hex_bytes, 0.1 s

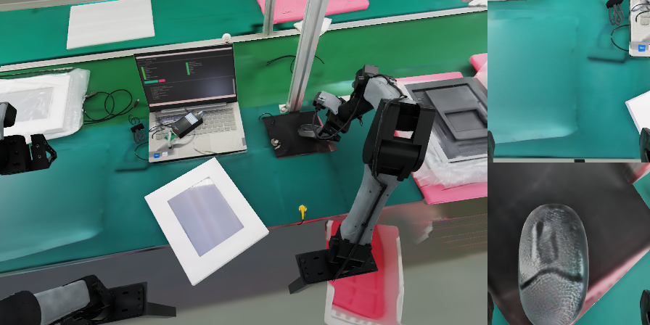R 269 752 562, -40 90 20, 42 -1 91, 98. L -450 502 291, -10 87 48, 98 0 20, 98. Camera 817, 0 87 49, 100 0 0

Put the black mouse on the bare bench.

7FC80783B800800800000800800800800800800000
